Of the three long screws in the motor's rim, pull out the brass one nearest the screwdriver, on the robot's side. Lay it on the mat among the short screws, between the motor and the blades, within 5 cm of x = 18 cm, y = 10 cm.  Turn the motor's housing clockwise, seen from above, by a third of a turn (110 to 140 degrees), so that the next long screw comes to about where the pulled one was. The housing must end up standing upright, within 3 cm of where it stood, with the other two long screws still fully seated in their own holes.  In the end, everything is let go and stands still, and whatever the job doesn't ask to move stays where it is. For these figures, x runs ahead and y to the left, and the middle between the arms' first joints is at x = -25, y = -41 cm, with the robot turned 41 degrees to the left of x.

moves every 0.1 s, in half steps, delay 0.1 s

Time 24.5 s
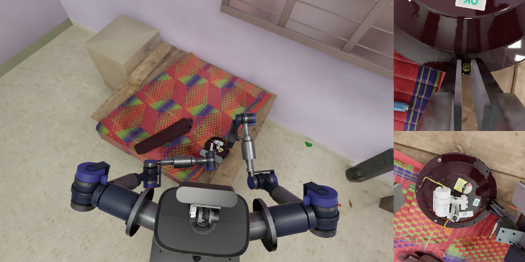C563 R562836403500600501475501403090e583784323 L535873389512595527591501458007e443779343

L500476500
L500468500e489490526
L500460500e488486530
L500466502
L500474502
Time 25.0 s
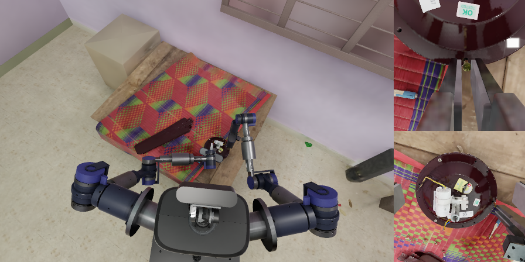C563 R562836403500600501475501403090e583784323 L535865389512596527591500458007e441778346

L500486500
hold
hold
hold
L492504508502500499500
L484506515505500497500
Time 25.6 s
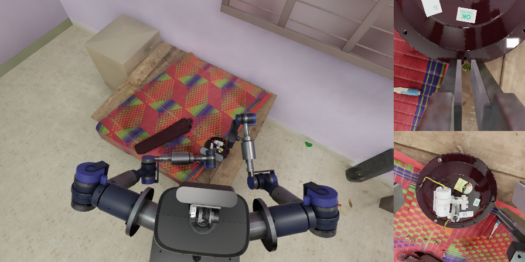C563 R562836403500600501475501403090e584784323 L534863389512595528591501458007e437778348

L462502530509502496500
Re518504509 L443500537514506493500
Re522504510 L425502560517508492500
L419506575518508492500
R491506504500500500460 L426510589521508489500
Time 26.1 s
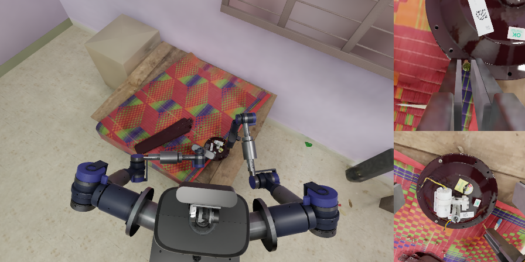C563 R563836404501600501475501403090e585784325 L519864402520590539588500453007e420782351

R482512508500500500460 L437514594524512485500
R464522514500500502464 L440518598522512487500
R450530518500502502482e500486525 L444518599519510488500
R444532519500500500492e499482529 L448516600519508488500
R447534522 L448518600519510488500
